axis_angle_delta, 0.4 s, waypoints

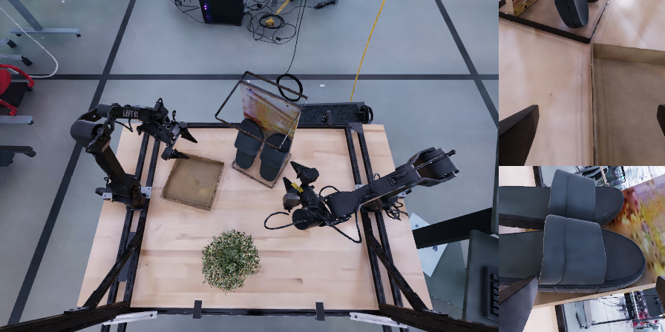R 60 -120 193, 87 46 -17, 29 -20 94, 79. L 213 259 69, -28 -82 -50, -96 23 16, 80. Camera -251 4 931, 41 1 -91, 1 -100 -1

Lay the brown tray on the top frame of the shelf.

right position: 0.0 0.0 0.0; gripper: 7.9
left position: -1.4 -1.6 -5.1; rotation: 0.32 -0.57 -0.76 0.8; gripper: 2.4
